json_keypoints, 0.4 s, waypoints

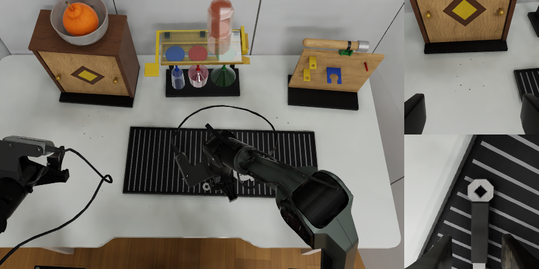R 273 -79 50, -1 -1 -100, 91 41 -1, 35. L 275 303 258, 81 -11 -57, -14 -99 -1, 69. Camera -2 -38 1001, 39 0 -92, 0 -100 0
{"right": {"points": [274.0, -78.5, 170.4, 247.4, -90.6, 50.8, 297.6, -68.1, 50.0]}, "left": {"points": [177.7, 315.6, 327.0, 269.3, 258.9, 258.0, 281.3, 346.8, 258.8]}}

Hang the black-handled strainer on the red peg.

{"right": {"points": [276.0, -78.4, 139.7, 249.5, -90.2, 20.1, 299.8, -68.4, 19.4]}, "left": {"points": [177.6, 315.6, 326.9, 269.1, 258.5, 257.8, 281.3, 347.4, 258.7]}}
